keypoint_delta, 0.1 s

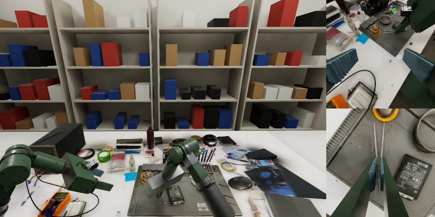R -22 562 518, -22 92 32, 82 -1 57, 7. L -225 442 470, 53 72 45, 65 0 -76, 86. Base. Camera 594, 0 32 95, 100 0 0

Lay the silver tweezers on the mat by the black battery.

R500503500504500505493500497 L500500500500500500500500500 B500500500
